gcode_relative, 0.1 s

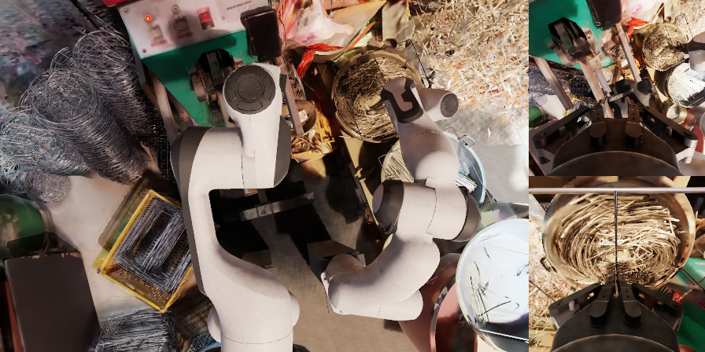R 637 -447 568, 42 8 -90, -18 98 1, 5. L 482 73 1020, 11 -6 -99, -28 -96 2, 36. Camera 285 96 1752, 10 -1 -99, -15 -99 0

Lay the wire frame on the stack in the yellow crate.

T1 G91 G1 X-2.8 Y1.8 Z14.4 A0.0 B0.0 C0.9 S0.0
T2 G91 G1 X-1.8 Y-1.9 Z-0.8 A-0.1 B0.5 C2.7 S36.3
